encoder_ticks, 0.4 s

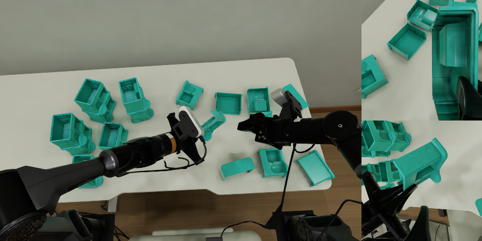R joints 4 69 -42 48 55 -5, 243 -163 274, 28 62 -73, -17 -72 -67, 73. L joints -49 92 -46 42 -6 -31, 262 -24 216, 43 -66 -62, -87 -50 -7, 2. Camera 25 8 852, 40 3 -91, -1 -100 -4
2094,2832,1567,2596,2670,1988,73,1492,3097,1527,2529,1985,1700,2

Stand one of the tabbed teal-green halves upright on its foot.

2016,3002,1623,2529,2697,2321,73,1418,3247,1373,2441,2348,1333,0
